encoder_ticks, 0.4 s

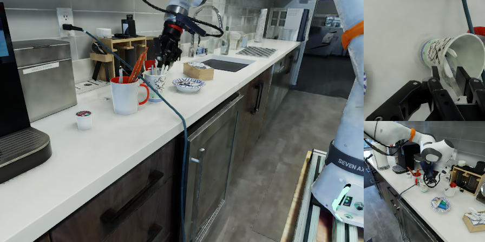R joints -6 31 -17 -83 32 100 -19, 651 -127 131, -3 43 -90, 24 88 41, 30. Camera 95 642 331, 47 -78 -41, -85 -53 5
1976,2397,1851,1098,2412,3187,1832,30

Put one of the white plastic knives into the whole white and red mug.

1977,2388,1851,1085,2416,3191,1828,0
